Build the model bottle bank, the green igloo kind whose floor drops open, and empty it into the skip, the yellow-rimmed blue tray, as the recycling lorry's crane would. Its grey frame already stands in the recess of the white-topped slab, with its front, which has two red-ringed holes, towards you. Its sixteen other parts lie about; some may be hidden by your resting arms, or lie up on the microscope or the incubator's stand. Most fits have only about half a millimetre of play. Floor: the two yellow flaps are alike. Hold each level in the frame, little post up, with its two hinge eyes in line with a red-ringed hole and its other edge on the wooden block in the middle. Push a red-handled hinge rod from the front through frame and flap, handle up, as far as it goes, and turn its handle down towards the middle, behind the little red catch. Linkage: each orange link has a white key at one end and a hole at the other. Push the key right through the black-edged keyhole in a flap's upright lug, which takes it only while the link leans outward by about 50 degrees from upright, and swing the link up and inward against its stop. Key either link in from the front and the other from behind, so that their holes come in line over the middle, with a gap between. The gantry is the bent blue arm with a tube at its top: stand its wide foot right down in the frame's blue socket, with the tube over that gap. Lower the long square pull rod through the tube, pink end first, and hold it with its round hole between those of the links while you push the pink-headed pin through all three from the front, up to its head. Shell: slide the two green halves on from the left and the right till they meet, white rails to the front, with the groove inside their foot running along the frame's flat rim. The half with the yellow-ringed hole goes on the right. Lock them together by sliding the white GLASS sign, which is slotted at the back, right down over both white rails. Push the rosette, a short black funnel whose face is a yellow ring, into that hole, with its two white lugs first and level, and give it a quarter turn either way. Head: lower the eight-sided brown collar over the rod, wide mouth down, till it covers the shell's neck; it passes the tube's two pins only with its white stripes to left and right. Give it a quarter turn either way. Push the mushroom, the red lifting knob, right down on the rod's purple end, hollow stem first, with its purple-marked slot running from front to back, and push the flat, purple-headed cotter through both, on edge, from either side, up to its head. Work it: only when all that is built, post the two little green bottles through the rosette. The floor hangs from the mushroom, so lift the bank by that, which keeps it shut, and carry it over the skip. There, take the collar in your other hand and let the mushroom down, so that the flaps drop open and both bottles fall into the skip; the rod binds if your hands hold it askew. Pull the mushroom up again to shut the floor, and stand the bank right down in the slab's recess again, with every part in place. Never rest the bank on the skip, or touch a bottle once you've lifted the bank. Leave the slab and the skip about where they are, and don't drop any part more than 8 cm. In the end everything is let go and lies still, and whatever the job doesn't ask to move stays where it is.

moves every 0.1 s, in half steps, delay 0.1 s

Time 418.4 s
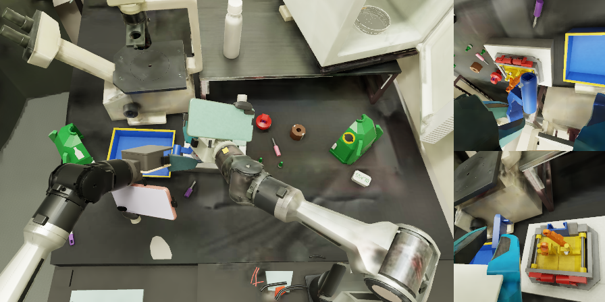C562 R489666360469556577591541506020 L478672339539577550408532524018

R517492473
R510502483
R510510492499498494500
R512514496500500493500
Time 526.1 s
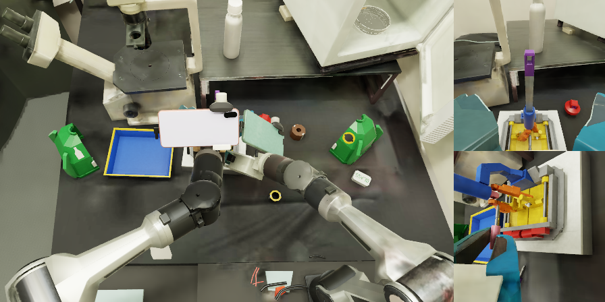C562 R501683350446565554576565497009 L503652365507534594600499492009

R496488495
R496488495
R496488495
R496488495
R496488495
R496488495
R496488495
R498490496
R498494499
R498496499
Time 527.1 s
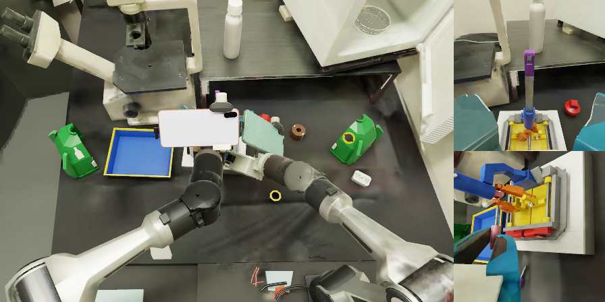C562 R501681350446564555575566498009 L503652365507534594600499492009

R498496499
R498496499
R498496499
R498496499
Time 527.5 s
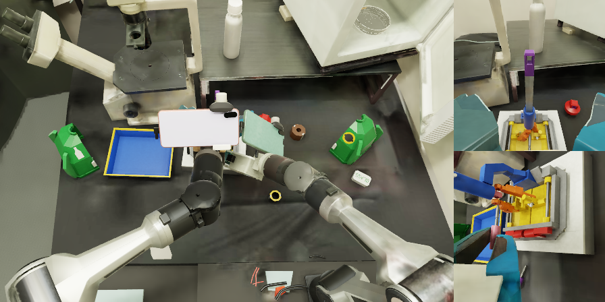C562 R501681350446564555575566498009 L503652365507534594600499492009

R498496499
R498496499
R498496499
R498496499
R498496499
R498496499
R498496499
R498496499
R498496499
R498496499
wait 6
R497498498498498503500
R495498497495496509500
